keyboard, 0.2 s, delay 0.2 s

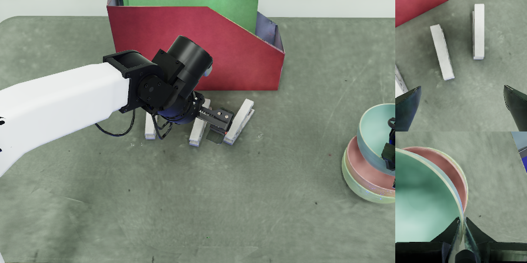R 321 521 342, 6 99 11, -50 12 -86, 3. L -4 543 461, 27 85 46, 86 0 -50, 87. Camera 691, 0 78 62, 100 0 0

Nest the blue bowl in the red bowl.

R> x3 L> a3 r3 s4
